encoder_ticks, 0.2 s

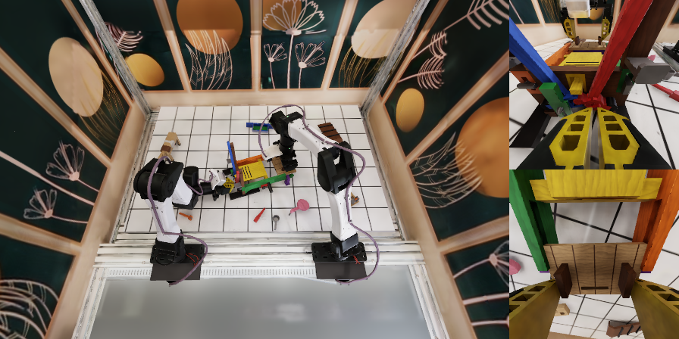R joints 28 124 106 -72 0 -81, 374 -118 80, -1 0 -100, 95 30 -1, 82. L joints -10 112 21 60 58 27, 281 109 38, 29 -92 -27, -95 -30 1, 3. Camera -182 3 951, 51 1 -86, -1 -100 -1
2366,3458,3257,1224,2043,1126,82,1930,3323,2283,2736,2711,2353,3

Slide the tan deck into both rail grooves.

2379,3456,3254,1231,2056,1146,41,1930,3323,2283,2736,2711,2353,3
